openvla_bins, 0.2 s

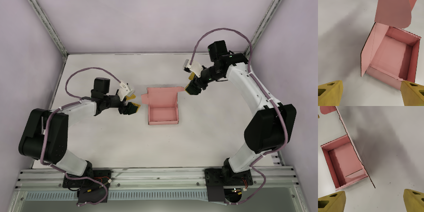R 134 -99 801, -58 20 79, 38 -79 48, 61. L -110 -20 866, 81 0 58, 42 70 -58, 61. Camera 852, 0 -49 -87

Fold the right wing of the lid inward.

128 128 128 127 128 128 169 128 128 129 127 128 128 168
